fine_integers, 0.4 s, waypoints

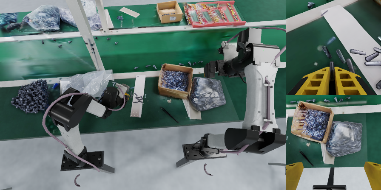R 274 -356 309, 43 2 -90, -2 -100 -3, 94. L 365 83 13, 66 -48 -58, -59 -81 0, 6. Camera -122 -8 871, 49 -1 -87, -7 -100 -3
27375,-35577,30910,-30377,408,-6928,9400,36509,8346,1266,24419,-7887,12590,610

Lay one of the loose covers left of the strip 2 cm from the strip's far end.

27388,-35578,30927,-30375,405,-6943,9400,37411,7471,5530,24245,-8734,13733,0
